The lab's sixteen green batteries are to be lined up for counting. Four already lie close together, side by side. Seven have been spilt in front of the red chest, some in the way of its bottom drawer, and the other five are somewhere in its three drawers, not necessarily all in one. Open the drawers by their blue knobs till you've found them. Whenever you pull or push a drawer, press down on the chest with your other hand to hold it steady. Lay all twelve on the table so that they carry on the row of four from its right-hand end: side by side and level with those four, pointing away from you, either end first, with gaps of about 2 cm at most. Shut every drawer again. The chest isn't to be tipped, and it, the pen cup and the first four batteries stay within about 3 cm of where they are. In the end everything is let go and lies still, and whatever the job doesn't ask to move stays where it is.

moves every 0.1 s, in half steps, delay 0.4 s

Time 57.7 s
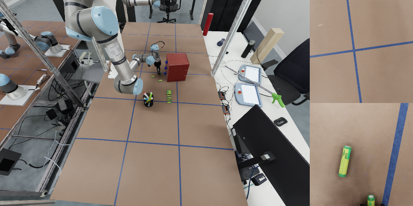C555 R513754524517599501494500600026 L542686716513599502478504403087

R496452498500500500491
R500428476500500500491
R507410455500502500491
R515404425
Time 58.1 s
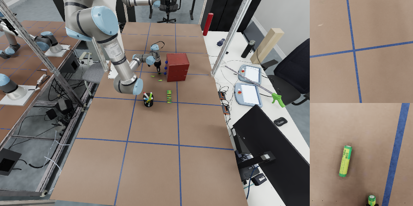C555 R513754524517599501493500600009 L542686716513599502478504403087

R521402402500504502491
R523410396
R523418396500506502491
R517440423
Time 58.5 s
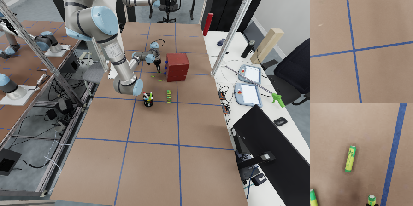C555 R512747522517599501493500600009 L542686716513599502478504403087

R511460449
R506476470
R505486484
R503492492
